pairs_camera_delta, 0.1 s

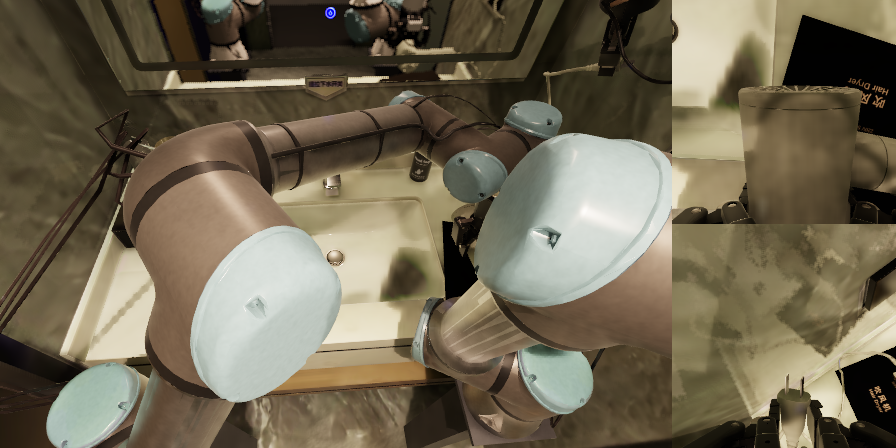R 485 -285 613, 39 44 81, -47 85 -24, 26. L 306 54 741, 4 69 72, 99 -12 6, 66. Camera 777, 1 -60 -80

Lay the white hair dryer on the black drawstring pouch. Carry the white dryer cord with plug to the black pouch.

R: position x=+0 y=+10 z=+13 rotation rx=+1.0 ry=+1.4 rz=+0.2 grip=-26 | L: position x=+6 y=+21 z=+11 rotation rx=-0.5 ry=+0.0 rz=+0.7 grip=-40
